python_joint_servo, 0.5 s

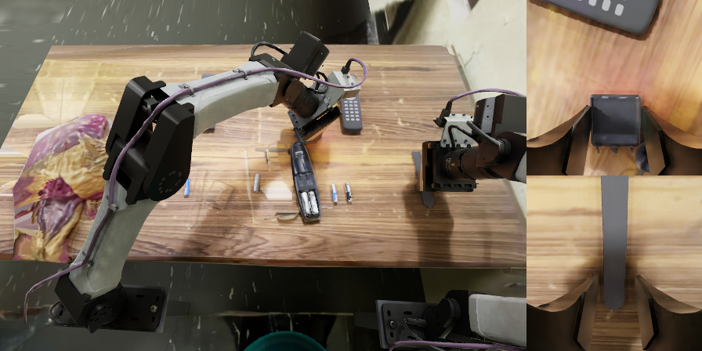R joints -8 86 43 -25 -4 -9, 282 -341 18, 40 3 -92, 4 -100 -1, 38. L joints -39 141 118 -33 19 24, 425 -87 19, 20 -58 -79, -94 -35 1, 51. Camera 8 0 594, 44 5 -90, 6 -100 -2
right.servo_j([-0.140, 1.495, 0.753, -0.431, -0.078, -0.156])
right.gripper.move(0.038)
left.servo_j([-0.688, 2.468, 2.059, -0.579, 0.324, 0.427])
left.gripper.move(0.051)

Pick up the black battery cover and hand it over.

right.servo_j([-0.138, 1.411, 0.873, -0.629, -0.088, -0.153])
left.servo_j([-0.554, 2.130, 1.786, -0.546, 0.512, 0.277])
left.gripper.move(0.011)
